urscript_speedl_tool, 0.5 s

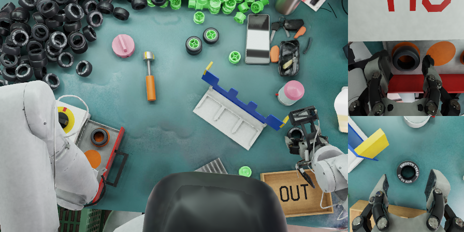R 364 1251 158, -14 87 48, 96 0 27, 73. L -268 1263 27, -17 98 6, 34 0 94, 58. Camera 1299, 0 99 17, 100 0 0

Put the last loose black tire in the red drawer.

speedl(in_tool([-0.016, 0.001, 0.030, 0.00, 0.00, 0.00]), a=5) # right
rq_move(99) # right
speedl(in_tool([0.000, 0.000, 0.000, 0.00, 0.00, 0.00]), a=5) # left
rq_move(131) # left
